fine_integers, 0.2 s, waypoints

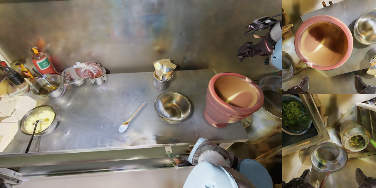R 375 -286 487, 50 -1 -87, -2 100 -3, 87. L 380 297 465, 44 1 -90, -7 100 -2, 87. Camera -225 551 866, 59 22 -78, 33 -94 -2
37538,-28648,48739,-305,26164,-273,8726,38002,29691,46547,-1051,26872,-74,8742

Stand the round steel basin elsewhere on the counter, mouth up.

37538,-28648,48740,-305,26164,-273,8727,43357,35498,39160,-6101,27706,291,8742
